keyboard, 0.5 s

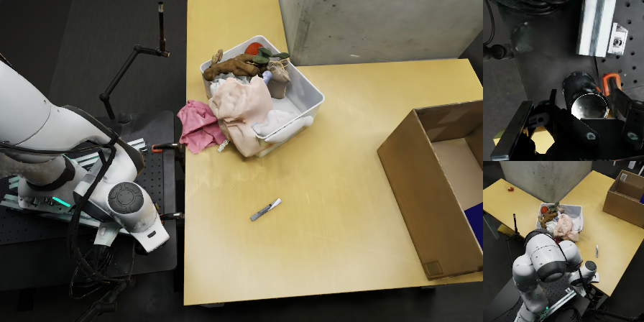R -268 953 225, -10 100 2, 10 -1 100, 81. Camera 1017, 1 89 45, 100 -1 0

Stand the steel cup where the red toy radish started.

> x41
